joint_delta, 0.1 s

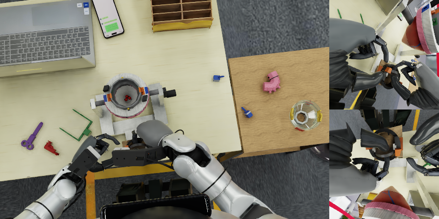R joints -6 1 37 -89 53 36 22, 269 29 108, -19 50 -85, 98 2 -20, 13, tips 65 99 108, 63 114 140, 46 91 76, 21 106 83, 1 113 79. L joints -10 15 -55 -64 11 11 -29, 268 81 120, -7 -97 -21, -98 3 19, 27, tips 59 -108 100, 56 -135 124, 32 -104 59, 13 -114 66, -8 -116 61. Camera 140 -43 1233, 20 -2 -98, -12 -99 0

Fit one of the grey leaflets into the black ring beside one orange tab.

R499501497490496509505504t500500500i500499500m500500500 L500500500500500500500503t500500499i500501500
